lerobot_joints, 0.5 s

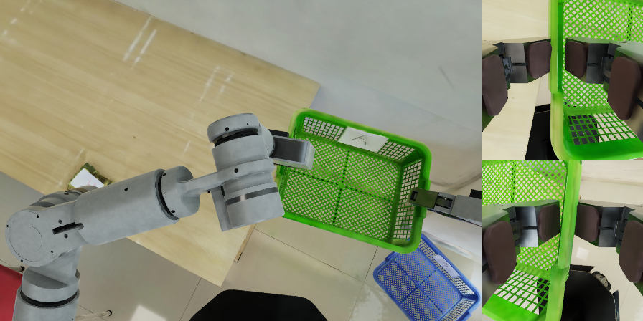R joints 164 -69 84 89 -118 128 48, 508 -312 786, 34 46 -82, -11 -85 -52, 16. L joints -30 101 -7 -56 -105 92 -63, 561 -10 829, 24 -18 -95, -17 -97 14, 16. Camera 273 26 1712, 30 7 -95, 10 -99 -4
{"right_j1.pos": 164.2, "right_j2.pos": -69.3, "right_j3.pos": 83.5, "right_j4.pos": 88.5, "right_j5.pos": -117.6, "right_j6.pos": 127.9, "right_j7.pos": 48.5, "right_grip.pos": 15, "left_j1.pos": -29.7, "left_j2.pos": 101.2, "left_j3.pos": -7.2, "left_j4.pos": -55.5, "left_j5.pos": -104.6, "left_j6.pos": 91.6, "left_j7.pos": -63.3, "left_grip.pos": 16}

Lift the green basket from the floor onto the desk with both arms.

{"right_j1.pos": 164.8, "right_j2.pos": -72.0, "right_j3.pos": 82.9, "right_j4.pos": 90.5, "right_j5.pos": -118.4, "right_j6.pos": 127.0, "right_j7.pos": 53.1, "right_grip.pos": 15, "left_j1.pos": -29.7, "left_j2.pos": 99.4, "left_j3.pos": -6.3, "left_j4.pos": -53.5, "left_j5.pos": -105.5, "left_j6.pos": 92.5, "left_j7.pos": -57.9, "left_grip.pos": 15}
